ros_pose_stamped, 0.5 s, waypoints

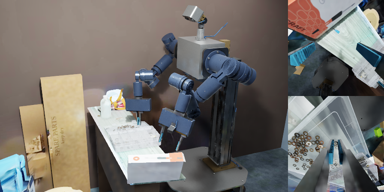R 382 -42 36, 2 17 -99, -82 57 8, 9. L 390 426 132, 30 -1 -95, 62 -75 20, 92. Camera 952 1616 860, -32 -88 -34, -94 34 0
right_pose: {position: {x: 0.3821, y: -0.0419, z: 0.0361}, orientation: {x: -0.458, y: 0.885, z: 0.070, w: 0.049}}
right_gripper: {position: 0.0090}
left_pose: {position: {x: 0.3898, y: 0.4262, z: 0.1319}, orientation: {x: 0.926, y: 0.345, z: 0.140, w: 0.057}}
left_gripper: {position: 0.0917}

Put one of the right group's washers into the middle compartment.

right_pose: {position: {x: 0.4018, y: -0.0178, z: 0.0659}, orientation: {x: -0.535, y: 0.834, z: 0.080, w: 0.102}}
right_gripper: {position: 0.0056}
left_pose: {position: {x: 0.3886, y: 0.4241, z: 0.1309}, orientation: {x: 0.926, y: 0.345, z: 0.140, w: 0.057}}
